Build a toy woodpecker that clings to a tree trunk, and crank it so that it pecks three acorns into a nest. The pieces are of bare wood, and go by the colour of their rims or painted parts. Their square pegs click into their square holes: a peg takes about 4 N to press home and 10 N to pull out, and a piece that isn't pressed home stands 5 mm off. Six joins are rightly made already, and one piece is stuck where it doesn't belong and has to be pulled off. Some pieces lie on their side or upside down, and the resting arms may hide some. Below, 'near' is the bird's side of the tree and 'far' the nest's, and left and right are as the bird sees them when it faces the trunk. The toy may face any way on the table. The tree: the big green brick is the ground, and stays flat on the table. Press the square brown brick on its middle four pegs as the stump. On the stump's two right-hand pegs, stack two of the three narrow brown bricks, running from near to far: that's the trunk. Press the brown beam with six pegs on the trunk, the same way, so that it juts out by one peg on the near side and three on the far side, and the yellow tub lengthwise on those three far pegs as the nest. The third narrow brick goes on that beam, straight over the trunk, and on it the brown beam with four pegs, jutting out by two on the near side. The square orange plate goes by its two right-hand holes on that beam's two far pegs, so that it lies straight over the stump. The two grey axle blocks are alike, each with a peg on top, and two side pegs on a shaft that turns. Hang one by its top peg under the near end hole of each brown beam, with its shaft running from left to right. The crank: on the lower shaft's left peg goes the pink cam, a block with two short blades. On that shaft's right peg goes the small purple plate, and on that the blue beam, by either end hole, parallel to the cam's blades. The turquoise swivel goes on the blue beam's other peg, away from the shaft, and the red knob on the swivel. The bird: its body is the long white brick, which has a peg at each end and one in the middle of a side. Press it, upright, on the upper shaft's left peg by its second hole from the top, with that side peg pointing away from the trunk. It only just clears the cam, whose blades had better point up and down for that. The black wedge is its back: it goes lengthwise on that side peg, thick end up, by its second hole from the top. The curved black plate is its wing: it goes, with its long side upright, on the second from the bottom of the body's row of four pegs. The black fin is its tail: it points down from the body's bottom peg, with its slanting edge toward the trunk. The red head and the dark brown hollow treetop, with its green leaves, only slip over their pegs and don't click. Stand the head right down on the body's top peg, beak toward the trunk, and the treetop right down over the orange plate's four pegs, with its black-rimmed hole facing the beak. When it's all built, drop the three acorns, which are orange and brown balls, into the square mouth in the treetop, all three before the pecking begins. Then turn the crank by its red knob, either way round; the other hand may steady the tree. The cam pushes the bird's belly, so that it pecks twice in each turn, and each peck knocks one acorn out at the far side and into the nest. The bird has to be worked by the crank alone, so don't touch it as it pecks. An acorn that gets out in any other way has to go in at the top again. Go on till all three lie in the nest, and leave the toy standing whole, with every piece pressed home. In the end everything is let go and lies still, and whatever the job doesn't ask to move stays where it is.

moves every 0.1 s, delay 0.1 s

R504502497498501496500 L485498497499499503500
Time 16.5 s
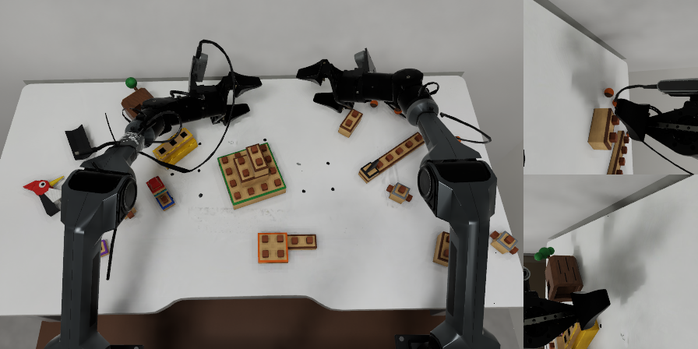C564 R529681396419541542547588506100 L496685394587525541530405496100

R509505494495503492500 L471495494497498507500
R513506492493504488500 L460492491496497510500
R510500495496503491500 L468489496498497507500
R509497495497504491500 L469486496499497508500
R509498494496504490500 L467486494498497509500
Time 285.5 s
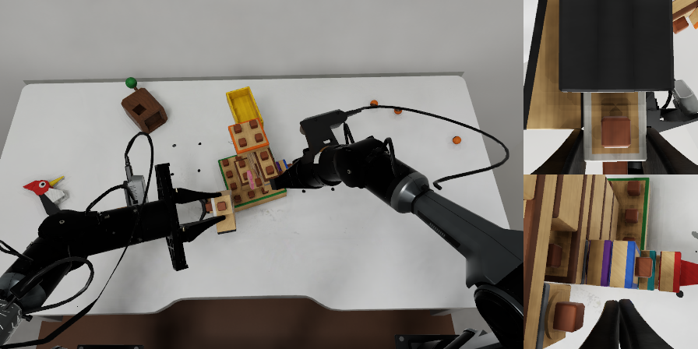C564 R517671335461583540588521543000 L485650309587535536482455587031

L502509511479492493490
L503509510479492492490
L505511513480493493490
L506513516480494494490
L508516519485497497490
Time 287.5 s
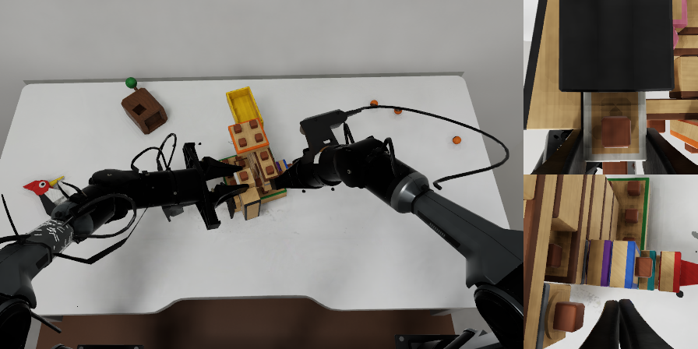C564 R517671335461583540588521543000 L494662325586541531467499594031

L502499496
L502499496
L501499497
L501499497
L500499498
L500499498
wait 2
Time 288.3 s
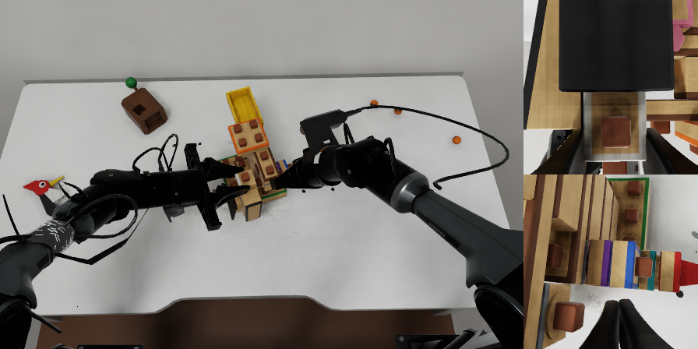C564 R517671335461583540588521543000 L494662325586541530467499595031

hold
R498500500 L500499502
R495500499 L499499505
R494500499 L499499506
R493500498 L499500506
R493500498 L499502505
R495500499 L498504504
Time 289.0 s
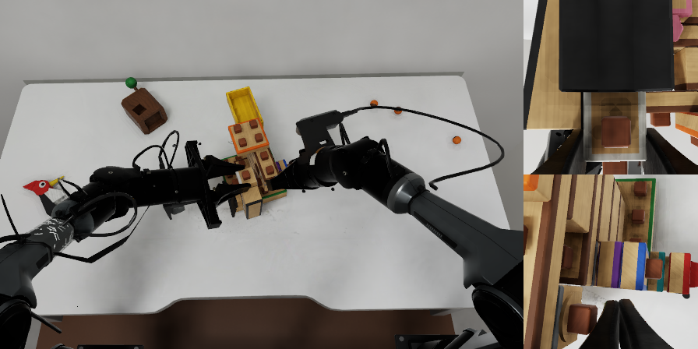C564 R515671335461583540588521543000 L495660325587540530469497595031

R497501500 L498504503
L498503503
L498503503
L499503502
L499502502
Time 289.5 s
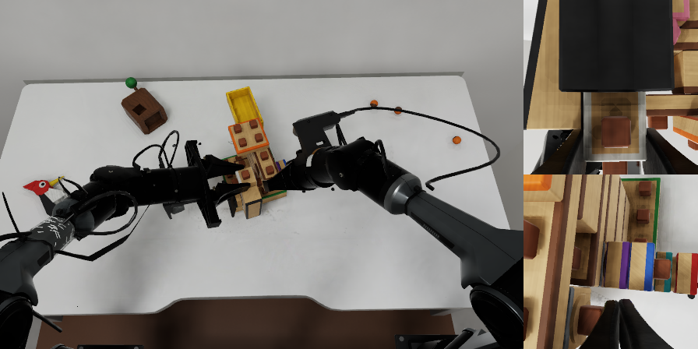C564 R514671334461583539588521543000 L494661326587540530468498595031

L500501501
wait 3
L499499501
L498499502499499500490
L499500502
L501500501
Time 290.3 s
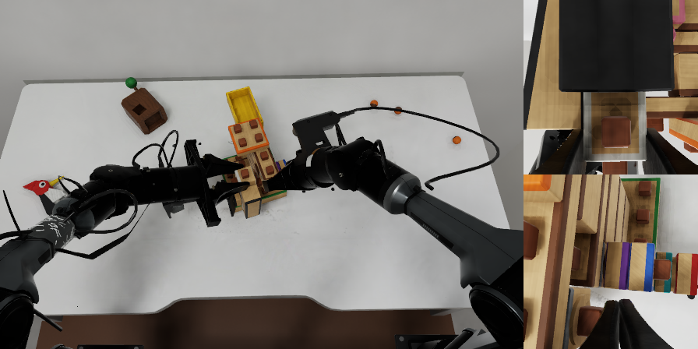C564 R514671334461583540588521543000 L494661327586540530468499595031

hold
hold
hold
hold
L499501500
L499501499
L500501499
L501501500
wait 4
L502501500
L503501500
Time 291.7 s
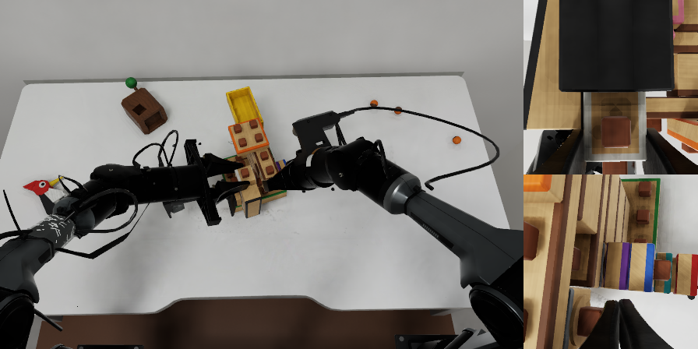C564 R514671334461583540588521543000 L494661327586541530467499595031

L504500500
L504500501
L505499502
L506499503
L505499502
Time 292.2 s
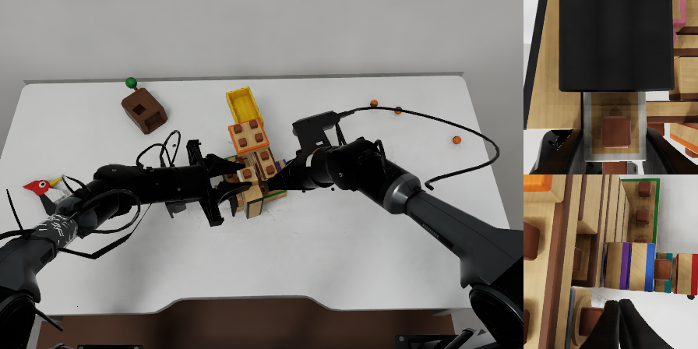C564 R514671334461583540588520543000 L495662327586542530467499595031

L505497501
L504497501
L504497501
L504497501
L504496501
L503497501
R499499498 L502497501
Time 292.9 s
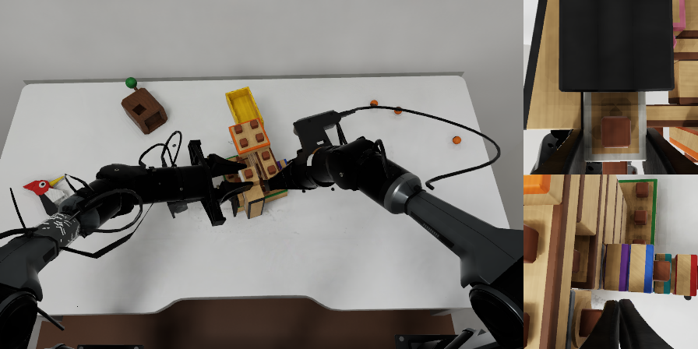C564 R514671335462583540588520543000 L495662327585542530467499594031

R499499498 L502497501
R499499498 L502496501
R499500498 L502496501
L502497501
L502497501
L502496501
L502496501
L500498500
L497500499500500500490
L497500499
L496498498500499500490
L494496497501498499490
L496496498
L498496498
L498497499
L498497499
L498497498
L498497498
L498497499
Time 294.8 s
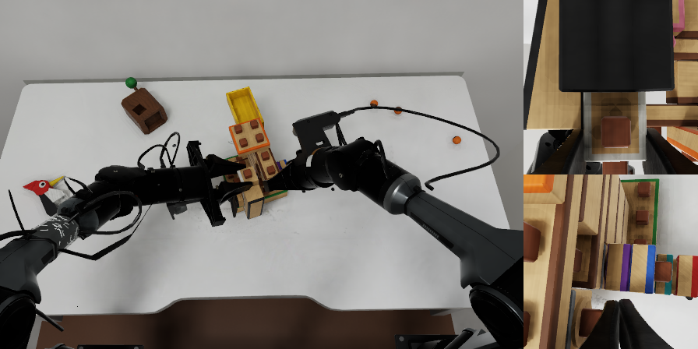C564 R514671334461583540588520544000 L495662327585542531466500594031

L499497498
L499498499
hold
hold
hold
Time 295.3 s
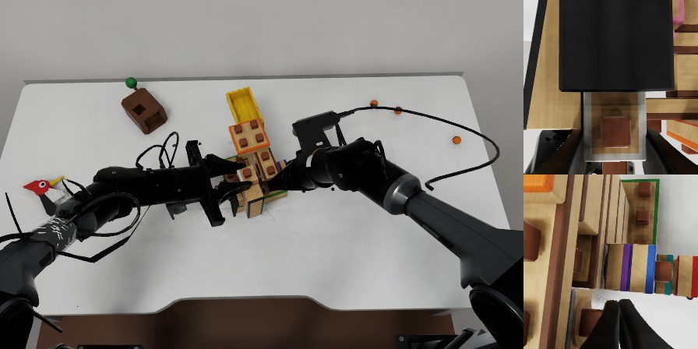C564 R514671334461583540588520544000 L495661327585541532465499594031

hold
L501500500500502501490
L502500500
L503500501
L505500502
L506500502
L506500502
L505500503
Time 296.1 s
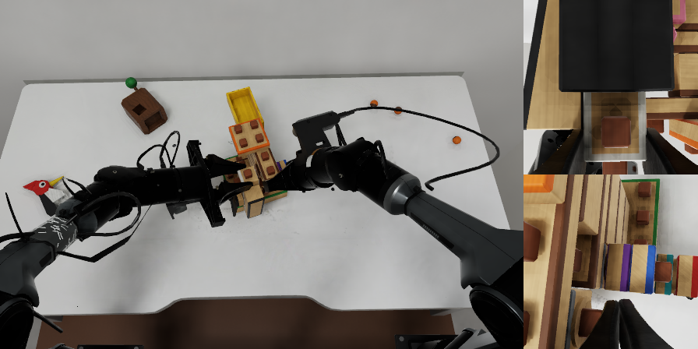C564 R514671334461583540588520544000 L495661327585542531466498594031

L504500502
L503500502
L503500502
L503500502
L502500502
hold
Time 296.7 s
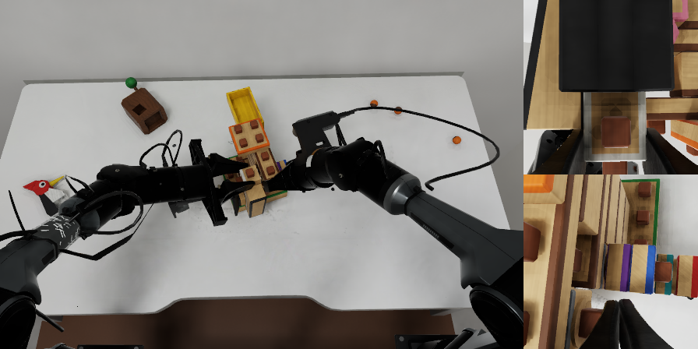C564 R514671334461583540588520544000 L496661327586542531467498594031

hold
hold
R490498494498499504500 L506494499500501496490
R479497486496499507500 L512488498499501492490
R473496482495498508500 L516484496498502491490
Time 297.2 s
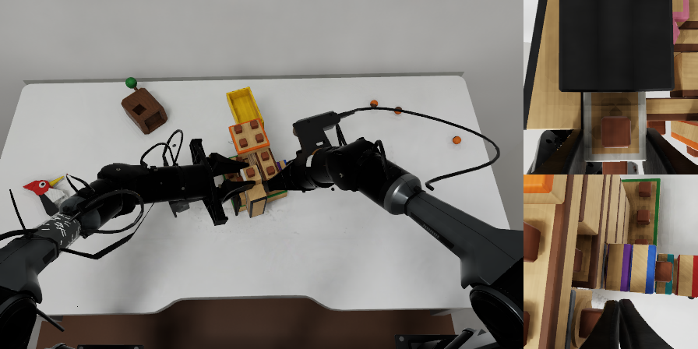C564 R514671334461583539588521543000 L497661327586541530467499594031

R468495478496497508500 L518481493499502491490
R470495479497496507500 L515481494500503491490
R471495480497496506500 L514482494501503490490
R471495480497496506500 L515482494500504491490
R471495480498495506500 L515482495500504492490
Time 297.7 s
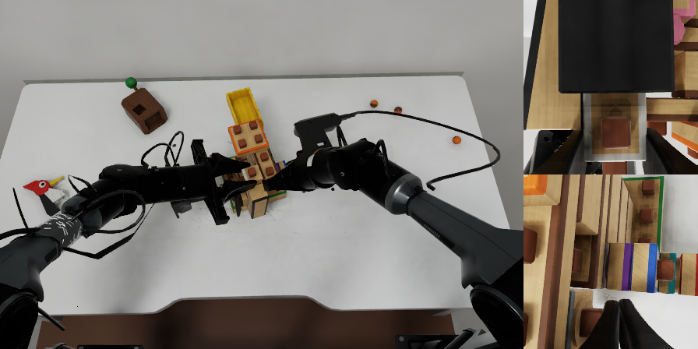C564 R513671334459583538588524541000 L497661327586540531466501594031

R471495480498495506500 L515482495499504493490
R471495480498495506500 L516482495499504494490
R471494480497496505500 L515482494500503493490
R471494480497496505500 L515482494500503492490
R479495485499496503500 L510487495501502494490
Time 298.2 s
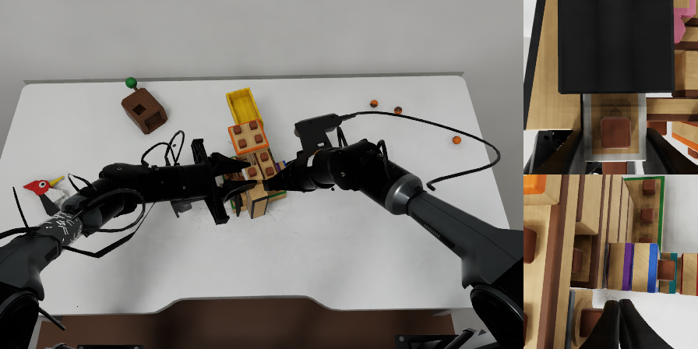C564 R513672334459583538588525541000 L497661327586540530467501594031

R485496490500496501500 L506490496501502496490
R490497493501496500500 L503493496501502498490
R493497495501496499500 L501495497501501499490
R496498497501497499500 L499496497
R498498499502497498500 L498497498501501500490
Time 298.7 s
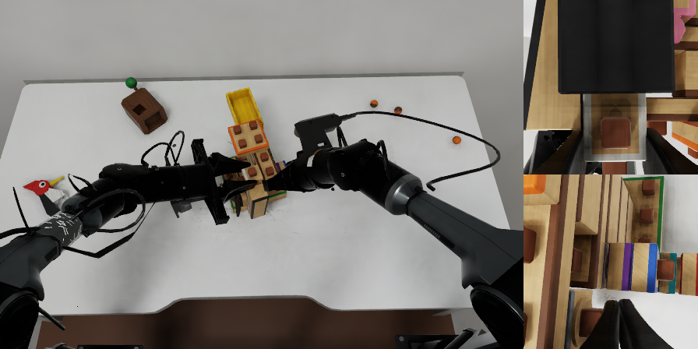C564 R513672334459583539588524541000 L497661327586540530467501594031

R500498500502497498500 L497498498
R502498502502498498500 L495499498501500501490
R505499504502498497500 L494501498
R505499504502498497500 L494501498
R503499503502498498500 L496501498
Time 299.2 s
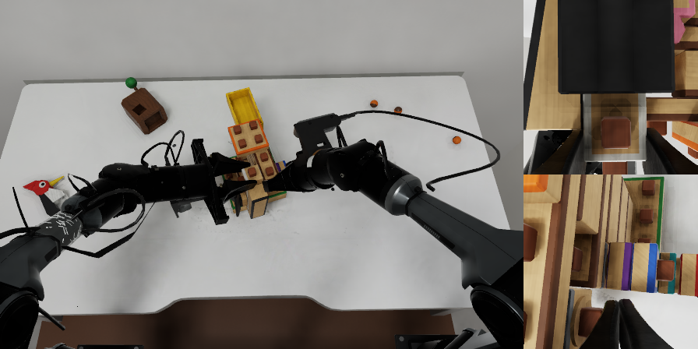C564 R514672334459583539588523542000 L497661327586540530467501594031

R501498503 L498501499
R501498503 L498501499
R501498503 L497501499
R502498503 L497501499
R502498503 L497501499
R501498503 L497501499
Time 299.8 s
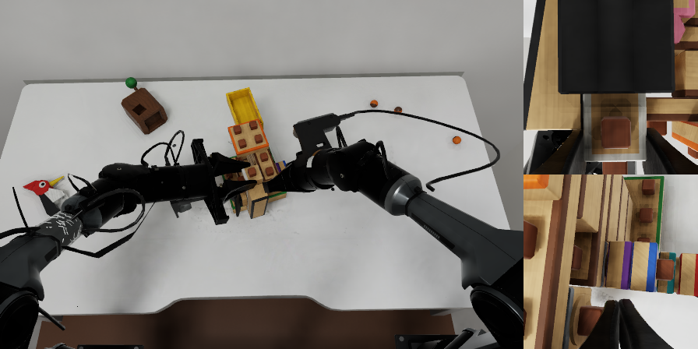C564 R514672334460583539587522543000 L497661327586540530467501594031

R501498503 L497501499
R501499502 L497501499
L498501499
L498501499
L498501499
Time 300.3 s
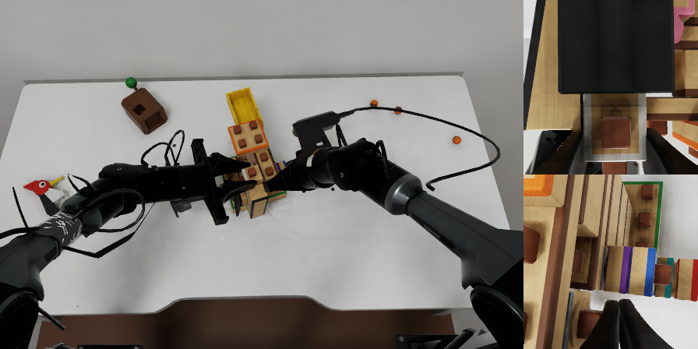C564 R514671334460583540587521544000 L497661327586540530467500595031

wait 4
L502500500
R501500500 L504500501
L503500501500500501516
L502500502500500501516
L502500502500500501513
L502501502
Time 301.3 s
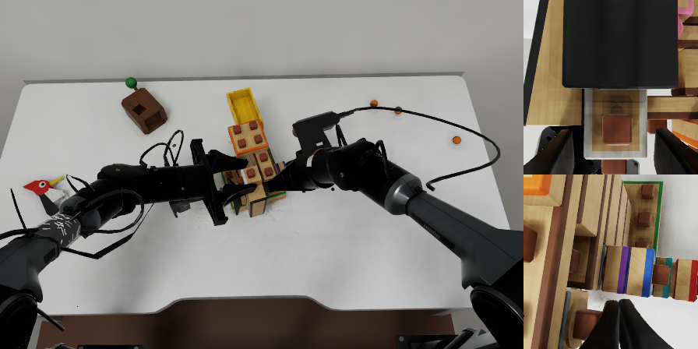C564 R514671334460583539587521545000 L497661327586541530467499595045

L502501502
L502501502
R512500504 L491497498
R524500508 L481494493
R534504507501502498500 L469490491501501503500
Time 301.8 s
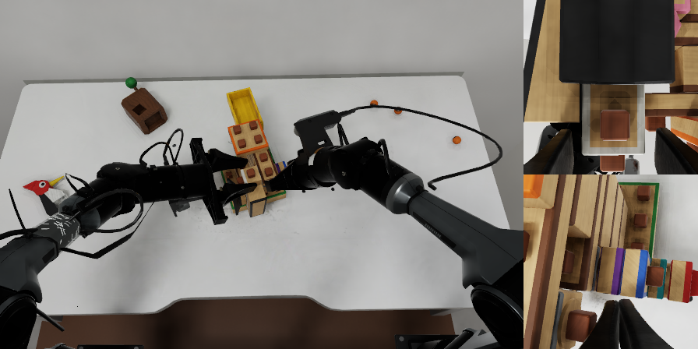C564 R514671335460583540587520545000 L497661327586541530467499595045

R538508502501505495500 L461490489502502506500
R527509499500504496500 L471494490501502506500
R524510497501504495500 L475502499503504511500
R524512495501504495500 L475507508504506516500
R525513494501504495500 L474509516506507520512
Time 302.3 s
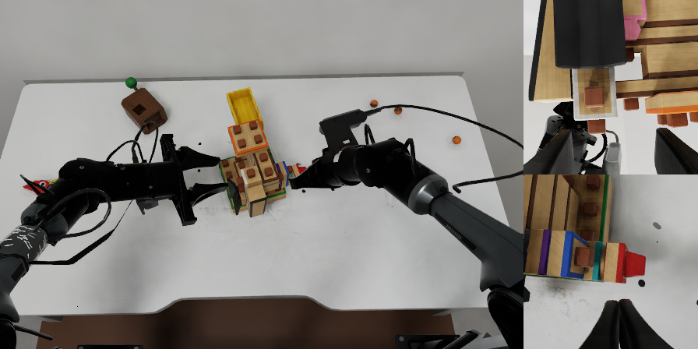C564 R528673336466584541590516542000 L483657326582548531469490595045

R524512495501504495500 L474512520505508523512
R521510496501504496500 L477516520504508523514
R519509497501504497500 L478517519504508523508
R512506499501503498500 L479518519504508523511
R506503501 L481517519504509523508
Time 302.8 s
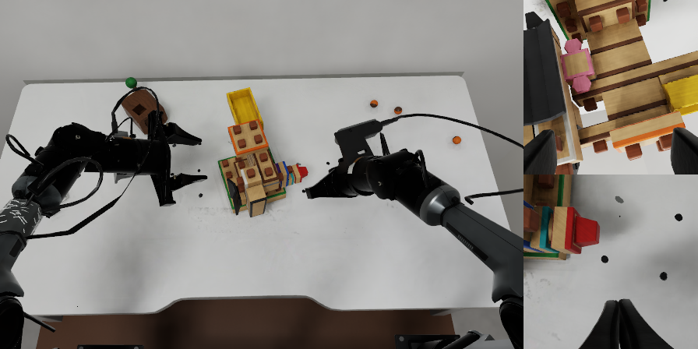C564 R536677333473587543592509538000 L472659335567568530485473595066

R502501501 L483517518504509523511
L484517517504509523507
L485517517504509524509
L485517518504509524507
L485516519504508524510
